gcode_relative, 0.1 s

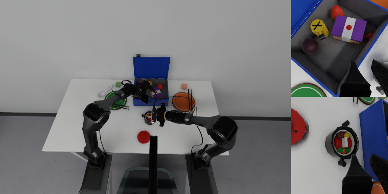R 267 -48 98, 48 42 -77, 86 -7 50, 29. L 385 22 128, 35 -38 -86, -83 -56 -9, 36. Camera -194 15 988, 55 1 -83, 1 -100 -1

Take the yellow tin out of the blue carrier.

T1 G91 G1 X0.7 Y4.1 Z2.1 A-1.7 B5.2 C-0.6 S29.7
T2 G91 G1 X22.9 Y-2.1 Z-2.7 A-2.0 B-0.3 C4.6 S36.3
